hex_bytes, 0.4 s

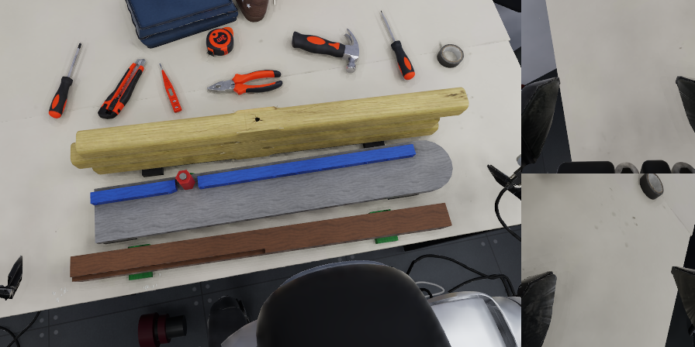R 459 606 236, -24 57 78, 58 -56 59, 84. L -447 598 44, -18 60 78, 91 40 -9, 84. Camera 682, 0 95 30, 100 0 0

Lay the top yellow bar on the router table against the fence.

AE088C826A047586B8000B9F93085256A8429D5000
